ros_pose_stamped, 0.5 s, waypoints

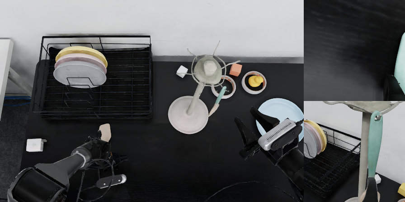R 345 -264 367, 82 51 -27, 53 -85 1, 42. L 267 119 14, -11 -2 -99, -20 98 0, 17. Camera 159 -31 1052, 32 0 -95, -1 -100 0
right_pose: {position: {x: 0.3445, y: -0.2636, z: 0.3672}, orientation: {x: -0.767, y: -0.222, z: -0.579, w: 0.164}}
right_gripper: {position: 0.0415}
left_pose: {position: {x: 0.2665, y: 0.1191, z: 0.0145}, orientation: {x: 0.103, y: -0.993, z: 0.003, w: 0.057}}
left_gripper: {position: 0.0174}

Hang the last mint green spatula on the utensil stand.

right_pose: {position: {x: 0.3447, y: -0.2638, z: 0.3672}, orientation: {x: -0.767, y: -0.222, z: -0.580, w: 0.164}}
right_gripper: {position: 0.0417}
left_pose: {position: {x: 0.2282, y: 0.1266, z: 0.1331}, orientation: {x: 0.144, y: -0.987, z: 0.027, w: -0.062}}
left_gripper: {position: 0.0000}
